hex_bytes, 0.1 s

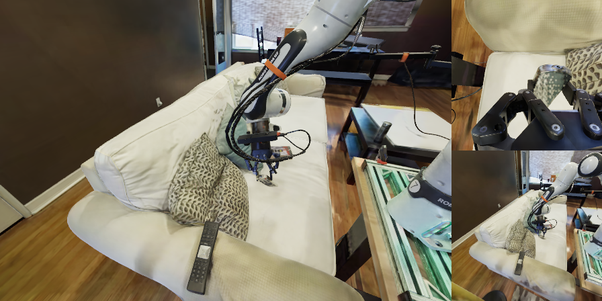R 142 509 494, 12 83 -55, -92 30 24, 49. Camera 766, -1 60 80, 100 2 0

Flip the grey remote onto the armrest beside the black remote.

8BB80882D7F087F809E31
